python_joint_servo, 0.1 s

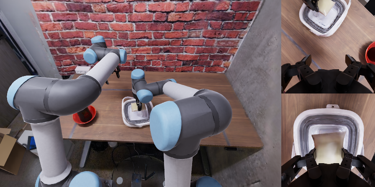R joints -162 -68 102 -124 -90 97, 511 59 109, 0 0 -100, -98 -20 0, 58. L joints -188 -64 77 -96 -102 128, 644 244 225, -14 -20 -97, -71 70 -4, 85. Camera -98 22 906, 67 2 -74, 3 -100 0
right.servo_j([-2.821, -1.190, 1.782, -2.159, -1.573, 1.686])
right.gripper.move(0.058)
left.servo_j([-3.277, -1.120, 1.337, -1.671, -1.785, 2.232])
left.gripper.move(0.085)

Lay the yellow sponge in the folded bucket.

right.servo_j([-2.800, -1.149, 1.781, -2.199, -1.572, 1.741])
right.gripper.move(0.018)
